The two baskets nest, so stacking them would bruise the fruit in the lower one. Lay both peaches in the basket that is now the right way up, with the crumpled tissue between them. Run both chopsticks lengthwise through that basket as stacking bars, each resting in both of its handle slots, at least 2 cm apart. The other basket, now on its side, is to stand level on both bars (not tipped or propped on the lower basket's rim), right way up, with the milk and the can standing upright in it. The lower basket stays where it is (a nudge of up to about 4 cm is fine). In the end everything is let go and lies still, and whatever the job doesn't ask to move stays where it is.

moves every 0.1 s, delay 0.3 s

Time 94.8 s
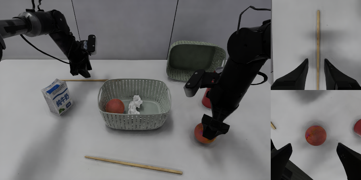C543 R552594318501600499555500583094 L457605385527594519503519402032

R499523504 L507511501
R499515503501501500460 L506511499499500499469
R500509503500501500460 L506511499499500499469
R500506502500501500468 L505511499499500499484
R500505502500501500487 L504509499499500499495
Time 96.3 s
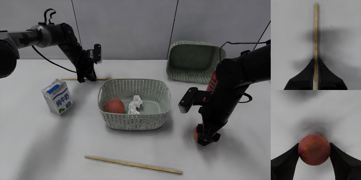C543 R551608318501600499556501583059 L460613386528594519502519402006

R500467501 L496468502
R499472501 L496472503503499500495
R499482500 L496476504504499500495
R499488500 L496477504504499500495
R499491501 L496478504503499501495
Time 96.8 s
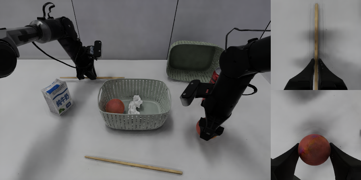C543 R551601319501600499556501583059 L461609384528595515502515401006

R499492501 L496480503
R499492501 L497483503
R499492501 L498488502
R499494501 L498493502
R499497501 L499498501
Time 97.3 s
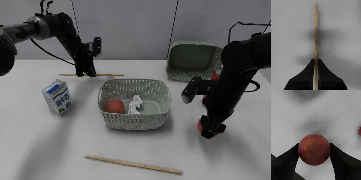C543 R552599319501600498556501583059 L460605385528595516502516401006

hold
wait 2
R493493498500497500490
R487486496499495500490
R472473497499491501490
R460464498499489501490
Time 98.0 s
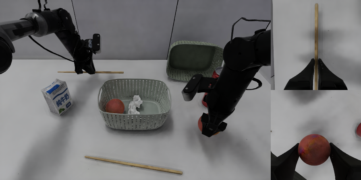C543 R551597319501600499556500583059 L460603385527595518502518402006

R446462508504486500490
R439465518509484499490
R439480529512481498490
R444495537512479495490
R456512538507479494490
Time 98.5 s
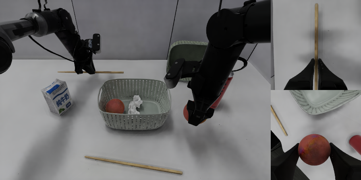C543 R536584321499600503543498590059 L460603385527595518502518402006

R466523537503480494490
R480538531495481495490
R489548526488482496490
R497550516487487497490
R502548508489491499490
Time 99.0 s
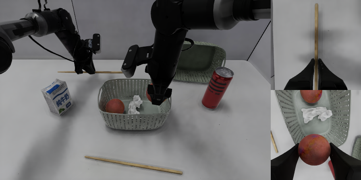C543 R515583335499599514517487598059 L460603385527595518502518402006

R502538503494495500490
R501530502498497500490
R500520502500499500515
R501514501499499500515
R502510500499500500510
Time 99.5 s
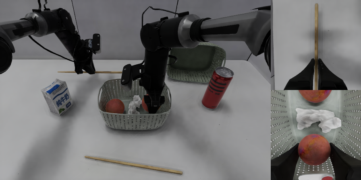C543 R513600340501600500502500600059 L460603385527595518502518402006

R502508500
R502508500
R502508500
R502499500
R502489499
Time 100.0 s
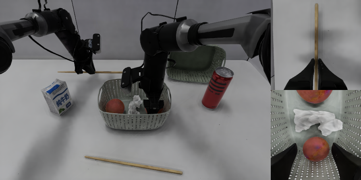C543 R513602340501600501502499600072 L460603385527595518502518402006

R502471497500499502500
R502454496502499506500
R504442489505499513500 L505495495
R507439482507499518500 L510491490501500499495
R510450472507502518500 L525479478501501499495
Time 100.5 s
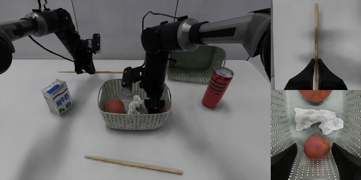C543 R514599340500600500502500600072 L460603385527595518502518402006

R510460468508505516500 L539469469503502499495
R513473459506508510500 L552461462503502499495
R518481452504511505500 L558459457503502499495
R525489443500511502500 L560462454501501498495
R529494438498509501500 L561466452500500497495
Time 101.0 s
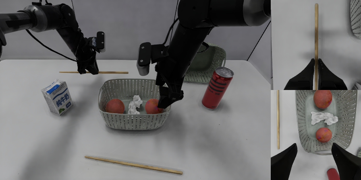C543 R518579329480598508505493600072 L467596378528595517502517401006

R529497444498506501500 L563473451498500495495
R526498452498504502500 L564479450497500493495
R518498466499502503500 L560489453498500492495
R512497475500502503500 L557496456499499490495
R507497486 L546505467501499491495
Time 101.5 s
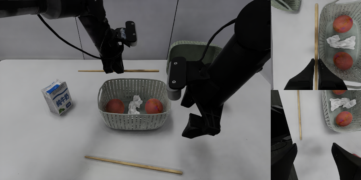C543 R530576306478597509518495598072 L493581359531593517500518402006

R504497493 L536510477502499492495
R501498498 L521514488502499494495
R501498499 L510516495501499496495
R501498499 L505510499
R501498499 L504505499
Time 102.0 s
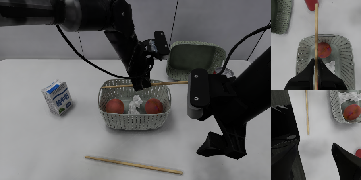C543 R533576298476597509519495598072 L512583344539591516501517401006

R500499498 L503503499
L502503499
L502503498
L502503498
L502503499
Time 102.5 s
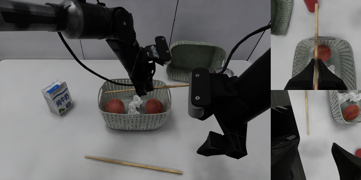C543 R534575298475596510520495598072 L513585344541589518503518402006

L502502499
L501501499
hold
hold
hold
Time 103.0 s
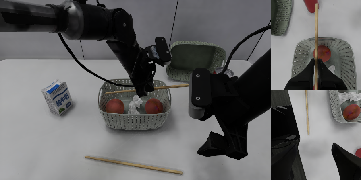C543 R534575298475596510520495598072 L513585343542589518504518402006

hold
L496501501
L492501502500499501495
L488502503
L485500504
L482498504
L481495505
L477496504
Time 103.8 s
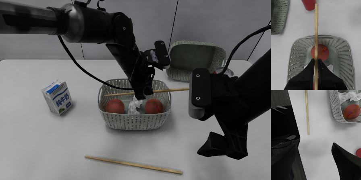C543 R534575298475596510520495598072 L512588342541590516502516401006

L472497504
L469498504502499500495
L468499504
L469500504501499501495
L470500503501499502495
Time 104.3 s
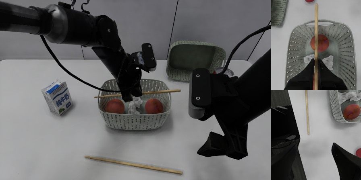C543 R534575298475596510520495598072 L503589342540590516502516401006

L480502503501499506495
L489503503501499510495
L493502503501499512495
L497503501500499512495
L498503500500499508495
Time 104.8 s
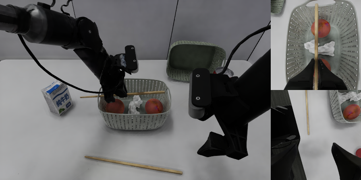C543 R534575298475596510520495598072 L493591343537591517503517402006

L497501501500499504495
L497500502
L497499502
L498499502
L497499502
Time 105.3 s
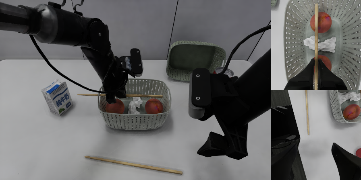C543 R534575298475596510520495598072 L492592343527595518501519402006

L498499502
L498499501
hold
hold
hold
hold
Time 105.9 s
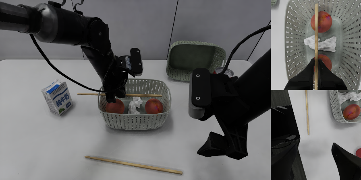C543 R534575298475596510520495598072 L492592343526595518501518402006

L504500501
L509499501500501500495
L511500501
L514500499
L514501497
L514501497
L513501497
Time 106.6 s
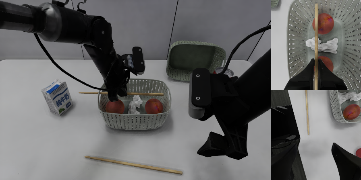C543 R534575298475596510520495598072 L494592344526595518501519402006

L512500498
L508500498
L505500497
L506501499
L508501500
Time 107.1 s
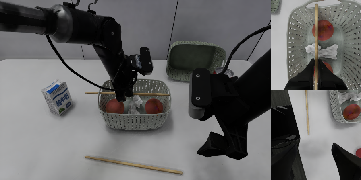C543 R534575298475596510520495598072 L498592344526595518501519402006

L511501502500501499495
L512502503
L511502504500501498495
L510503505
L507503502
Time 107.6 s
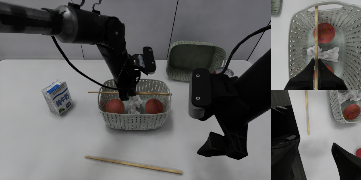C543 R534575298475596510520495598072 L500592346526595518501519402006

L505502499
L503502497
L503501497
L503501497
L503501497
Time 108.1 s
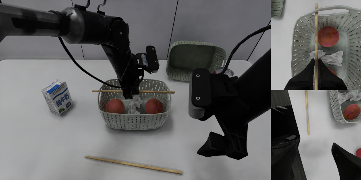C543 R534575298475596510520495598072 L502593348527594519501519402006

L502501497
L502501498
L501501498
hold
hold
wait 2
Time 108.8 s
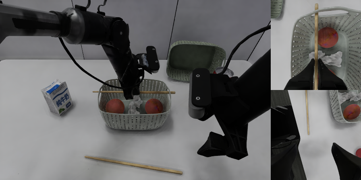C543 R534575298475596510520495598072 L503593347528594518501519402006

hold
R494504500500500499494 L500500500500500500514
R488509500500500498494 L500500500500500500512
R473521500500499496479 L500500500500500500508
R461532501500499495482
R450541502501499494471 L498493499
R444544503502499493479 L497485498
R447538504503500494490 L487479497500495498500
R452533504503500496500 L477471498500491496500
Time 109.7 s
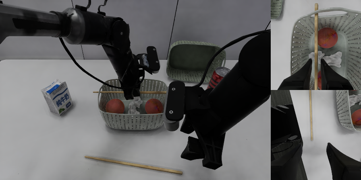C543 R525582296480598507518497598045 L503593347528594518501519402017

R465523504502500497500 L456470498501482494500
R474517504 L438473498501475494500
R485509504 L426479498501469493526
R491505504 L423483499502466493526
R494502504 L421486499503463491535
